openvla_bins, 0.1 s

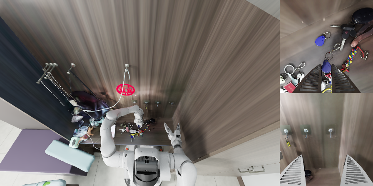R 310 306 1161, 3 -53 85, 100 4 -1, 119. L -10 404 1456, 0 62 79, 90 35 -27, 28. Camera 1446, -1 -62 -79

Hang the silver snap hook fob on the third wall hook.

128 128 128 128 128 128 252 137 117 118 139 128 124 47
